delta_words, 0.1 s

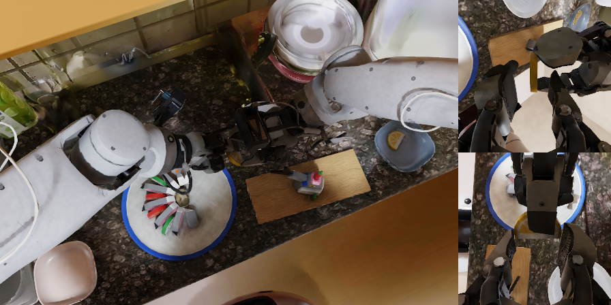R 22 638 224, -74 61 -28, -34 1 94, 49. L -4 623 220, 66 71 25, 66 -71 25, 31. Camera 812, 0 94 33, 100 0 0

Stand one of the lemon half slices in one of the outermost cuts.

R up 1 tipaway 0 close 42 L right 0 close 5
